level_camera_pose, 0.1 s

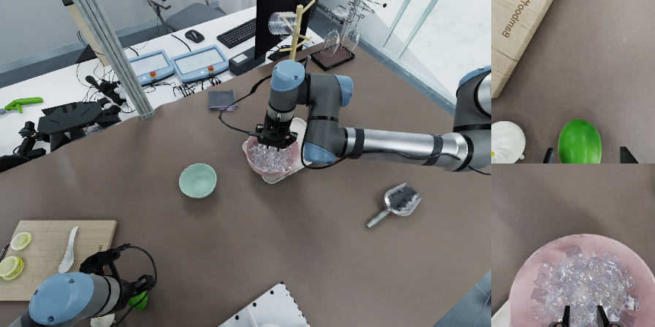R 100 673 448, 0 100 0, -96 0 29, 34. L -312 750 -9, 0 100 0, 86 0 51, 76. Camera 799, 0 87 49, 100 0 0
R525668362500600500404500529034 L422687248500600500586500551076

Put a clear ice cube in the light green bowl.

R526675361500600500404500528035 L413672253500600500589500545036
